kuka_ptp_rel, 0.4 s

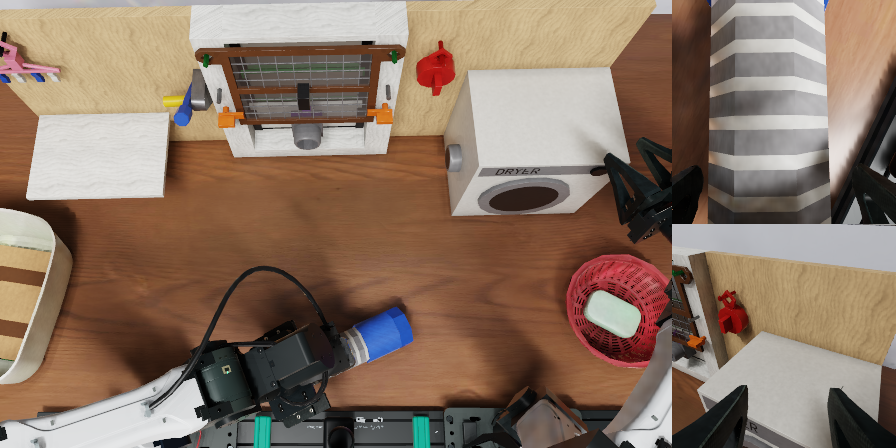R joints -45 64 47 -6 -70 -23, 309 -338 311, 89 43 -14, 44 -90 0, 42. L joints -66 62 26 -32 0 -1, 88 48 57, 15 -35 -93, -91 -41 1, 81. Camera 13 8 914, 33 0 -94, 0 -100 0

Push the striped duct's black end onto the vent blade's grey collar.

R: GRIP(41.6)
L: PTP_REL {A1 0.02, A2 0.04, A3 0.08, A4 -0.10, A5 0.00, A6 0.02}
L: GRIP(82.0)
